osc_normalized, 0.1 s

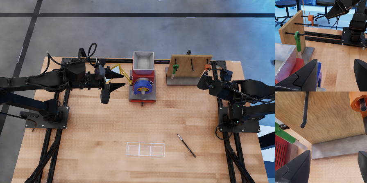R 135 -293 222, 74 30 -60, 2 -90 -44, 41. L 67 92 325, 18 -95 -26, -98 -19 1, 33. Camera -308 19 1022, 43 1 -91, 2 -100 0

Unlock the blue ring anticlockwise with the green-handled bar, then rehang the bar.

[-0.021, 0.153, -0.038, -0.143, -0.061, 0.002, -0.06, 0.000, 0.000, 0.000, 0.000, 0.000, 0.000, 0.16]
